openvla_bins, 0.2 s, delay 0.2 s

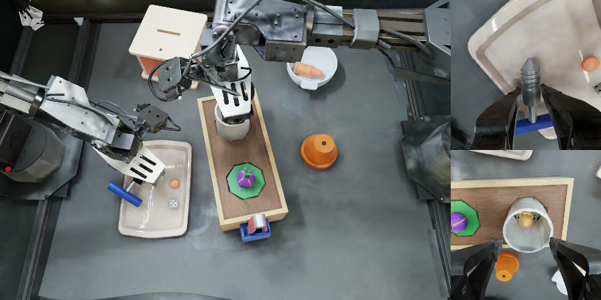R 19 -84 598, 6 37 93, -16 -92 37, 58. L -193 56 702, 1 37 93, 86 47 -20, 22. Camera 696, -4 -37 -93

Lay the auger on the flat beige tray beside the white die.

157 137 138 128 127 126 255 135 140 129 127 116 99 8
